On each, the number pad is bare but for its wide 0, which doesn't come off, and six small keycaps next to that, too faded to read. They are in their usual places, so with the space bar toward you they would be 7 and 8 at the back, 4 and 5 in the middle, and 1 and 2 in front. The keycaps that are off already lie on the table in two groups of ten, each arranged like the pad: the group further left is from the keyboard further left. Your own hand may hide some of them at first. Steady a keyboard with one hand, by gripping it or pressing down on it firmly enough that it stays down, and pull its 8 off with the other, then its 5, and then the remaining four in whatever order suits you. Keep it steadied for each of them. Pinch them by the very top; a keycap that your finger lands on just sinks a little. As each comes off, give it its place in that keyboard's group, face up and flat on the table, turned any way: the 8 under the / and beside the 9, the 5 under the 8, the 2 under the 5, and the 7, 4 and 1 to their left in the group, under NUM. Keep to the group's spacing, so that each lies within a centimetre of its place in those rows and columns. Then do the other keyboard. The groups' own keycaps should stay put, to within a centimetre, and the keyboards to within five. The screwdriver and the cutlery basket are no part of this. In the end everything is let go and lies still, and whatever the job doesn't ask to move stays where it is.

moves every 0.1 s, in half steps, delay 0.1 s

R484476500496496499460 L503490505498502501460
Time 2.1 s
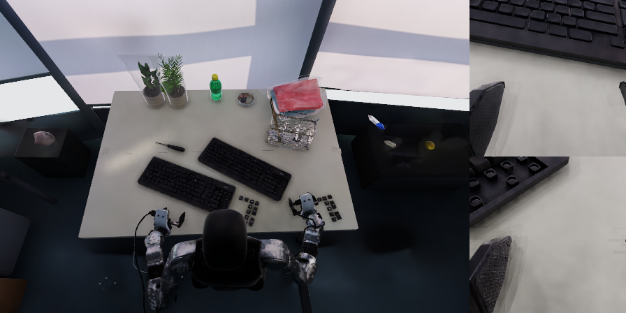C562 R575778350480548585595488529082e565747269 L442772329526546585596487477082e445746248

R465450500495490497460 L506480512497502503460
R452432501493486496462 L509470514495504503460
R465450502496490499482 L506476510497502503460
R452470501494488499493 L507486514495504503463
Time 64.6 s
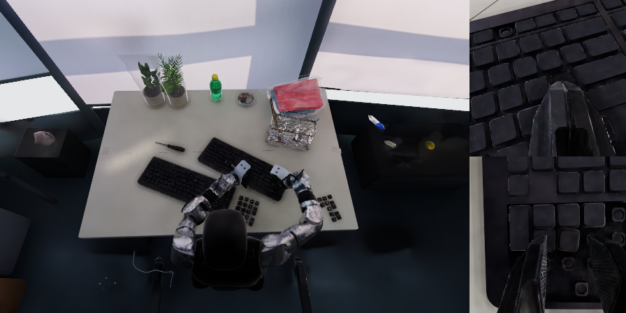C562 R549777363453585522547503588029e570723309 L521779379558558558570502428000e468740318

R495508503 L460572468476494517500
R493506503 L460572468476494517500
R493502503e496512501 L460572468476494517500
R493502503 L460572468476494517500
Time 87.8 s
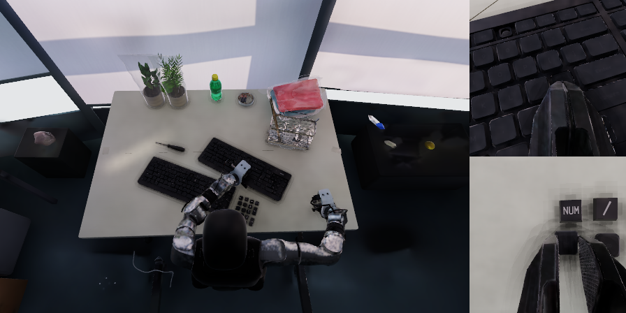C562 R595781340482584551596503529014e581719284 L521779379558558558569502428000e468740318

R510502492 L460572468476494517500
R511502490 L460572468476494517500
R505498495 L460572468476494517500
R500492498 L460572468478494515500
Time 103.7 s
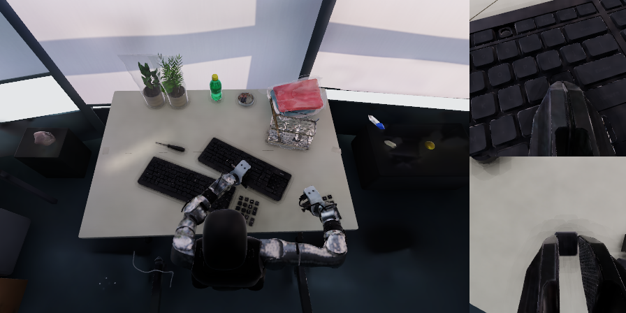C562 R581774337472586543587503550014e581709281 L521779379558558557569502428000e468740318

R548484489506520499490 L460572468476494517500
R550486487506520499490 L460572468476494517500
R559490475504522501490 L460572468476494517500
R575496460502530500490 L460572468476494517500
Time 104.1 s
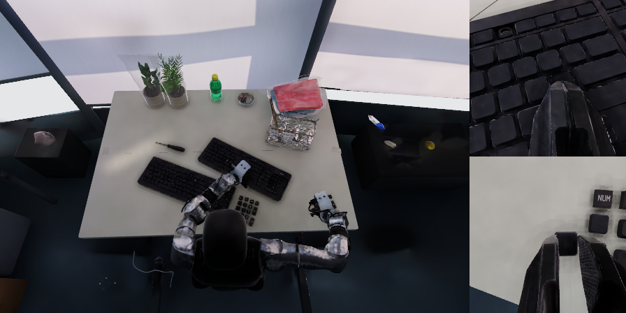C562 R590773332479586547592502538014e581707278 L521779379558558557569502428000e468740318

R553494475502520500490 L460572468477494517500
R532520485502510499490 L460572468477494517500
R521548489 L460572468478494515500
R517560481 L460572468476494515500
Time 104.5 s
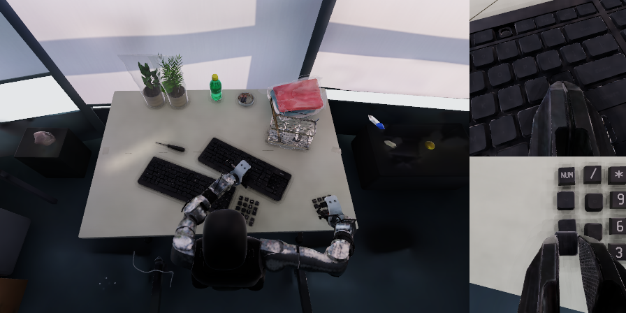C562 R597773331482583553596502529014e581709276 L521779379558558557569502428000e468740318

R515558471488502497490 L460572468476494517500
R513534472488502497490 L472548477476494517500
R511518478493502496490 L486522489476494517500
R509512478492502498490 L497500497478494513500
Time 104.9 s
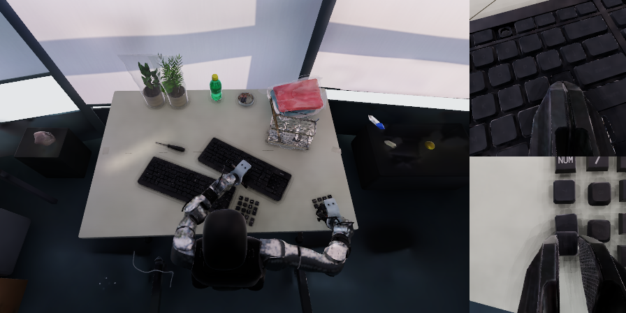C562 R598780330482583553596502529014e581716276 L521779379556561556569503428000e468739319

R509510479492502498490 L497502497484494509500
R509512479492504498490 L495484497489494502500
R509512478492504498490 L497464497494496499500
R504506484492504498490 L480446489496496499540
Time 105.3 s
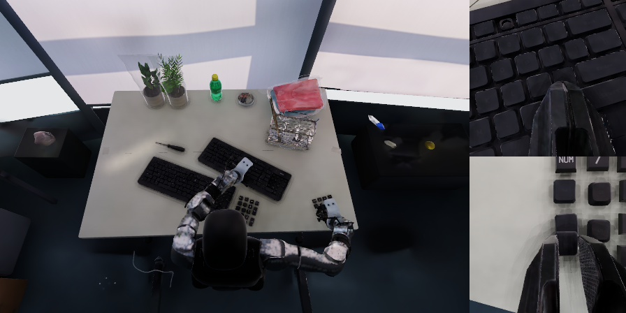C562 R598780330482583553595502530014e581716276 L520777379551569552571501429000e470736321

R498502489492504498490 L459440484498492500540
R496500491494504501490 L454446479497492497540
R496500493496502501514 L449464472497492497540
R495502497498502501507 L437476471497488497538
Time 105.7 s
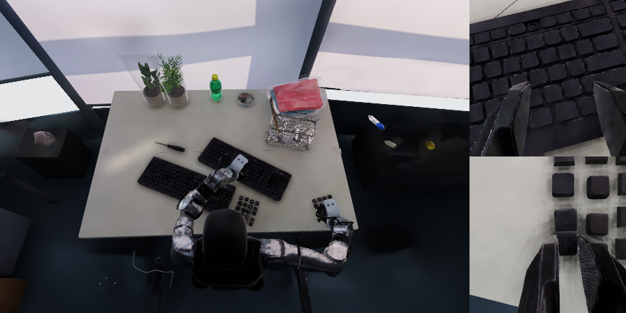C562 R599780328484585550596501529015e581714276 L513768377548569554574502433051e463736321

R497496503 L429482471499486498523
R498478510 L429484471499488496508
R500462510 L426488473501488496500
R499450514 L422492472501486496500
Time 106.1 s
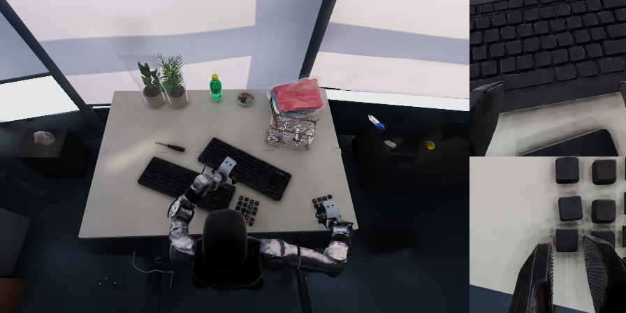C562 R599780327485587548596501528021e581713276 L500766372543570557579501439081e454740317

R498458518507500504500 L445492479500490498500
R499460522507498504535 L445492481500490498500
R502456525507498504535 L433496478499488498500
R509452523506500501521 L418500473499484498500
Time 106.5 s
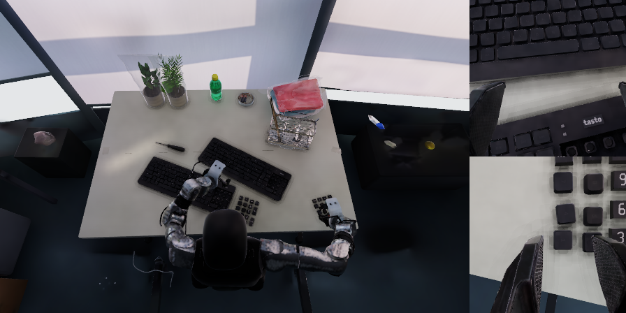C562 R599773328484586548596502528043e581708277 L489766368539569561583501445081e447743312

R506462518 L443496479499490498500
R506468520506500501527 L449494482500490498500
R504472519506500501527 L446498483500490498500e456490467
R506476518504500501515 L443502481499488498500e453486464
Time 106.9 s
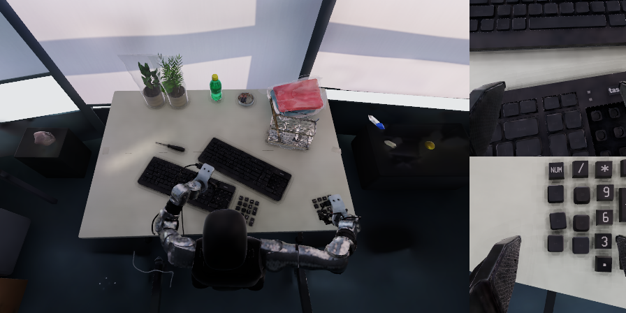C562 R600768329484586548596502528074e580705278 L478765365535569563587501451081e440744306

R505480514 L457498484499492496500
R505482514 L473502483499496496500
R503490505 L472500489500494498500
R501492506 L475498492500494498500
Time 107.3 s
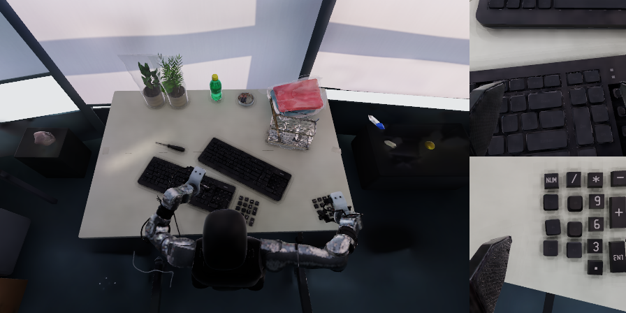C562 R601766331484586549596502528081e580704279 L471765362533569565589501454081e434742301

R501494506 L475500494498494500500
R500492508 L475500492
R501494506 L477502493498494500500
R501494504 L476504490
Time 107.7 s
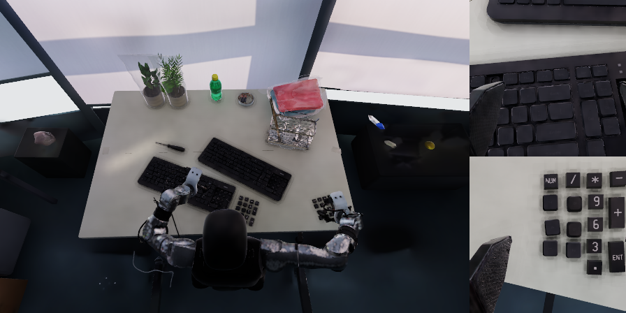C562 R601766331484586549596502528081e580704279 L468765361531569566590501456081e432741299

R499496504 L479502493e483490484
R499496504 L482500496
R499496504 L491502496
L495506495
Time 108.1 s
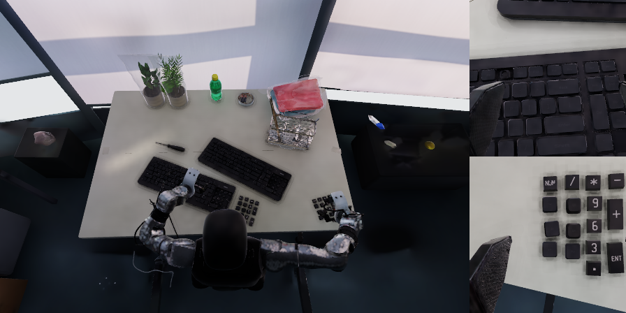C562 R601765331484585550596502528081e580704279 L465765361530568567590501457081e430740298

L493506496
L491506496
L493506496
L497504497
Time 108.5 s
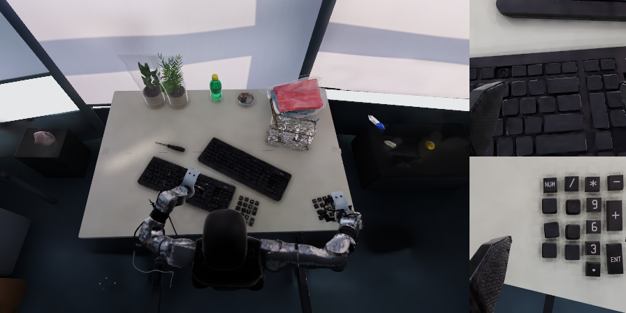C562 R601765332484585550596502528081e580704279 L465765360530569566591501458081e430740297

hold
hold
hold
hold
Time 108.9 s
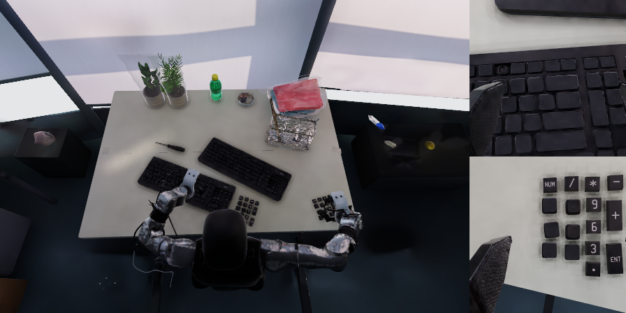C562 R601765332484585550596502528081e580704279 L465765360531569566591500458081e430740297

hold
hold
hold
hold
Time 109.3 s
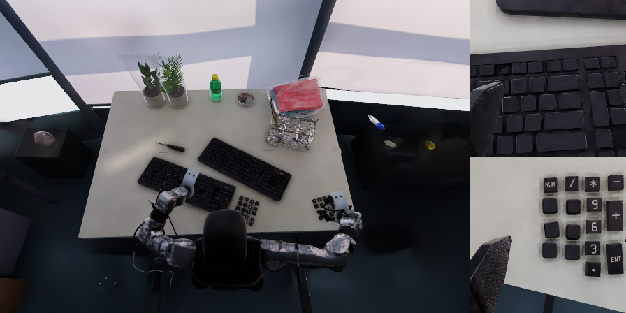C562 R601765332484585550596502528081e580704279 L465765360530569566591500458081e430740297

hold
hold
hold
hold
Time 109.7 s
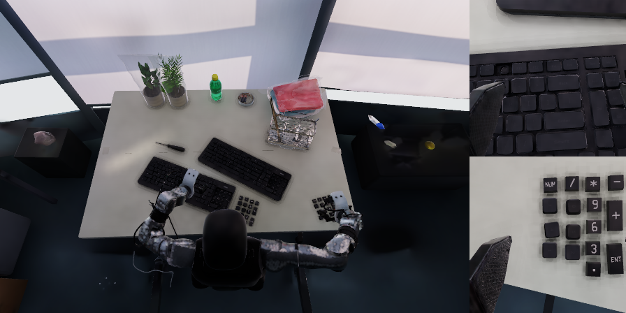C562 R601765332484585550596502528081e580704279 L465765360530569566591500458081e430740297

hold
hold
hold
hold
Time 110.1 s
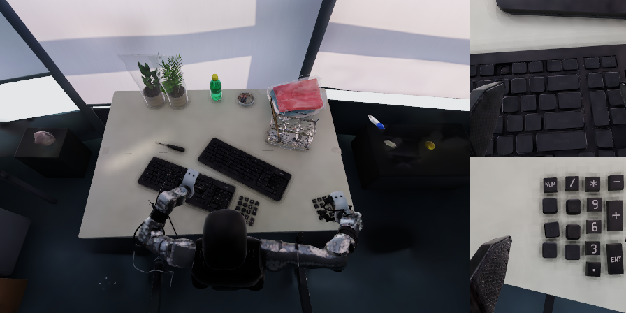C562 R601765332484585550596502528081e580704279 L465765360530569566591500458081e430740297

done
